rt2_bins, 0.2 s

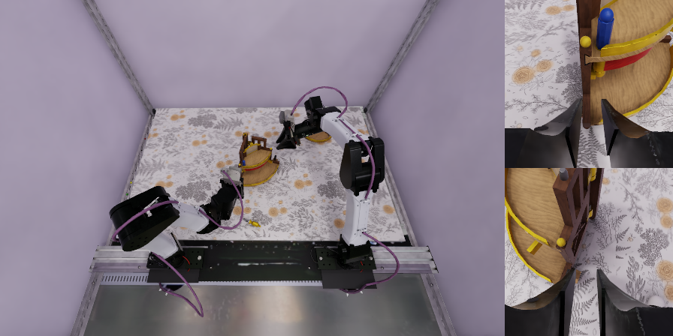R 428 -81 131, -4 90 -43, 100 6 2, 23. L 289 81 84, 95 -25 -19, -25 -97 2, 21. Camera -121 10 858, 51 2 -86, 1 -100 -2

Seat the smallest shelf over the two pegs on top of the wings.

0 139 112 131 122 130 118 181 128 128 128 128 128 128 192
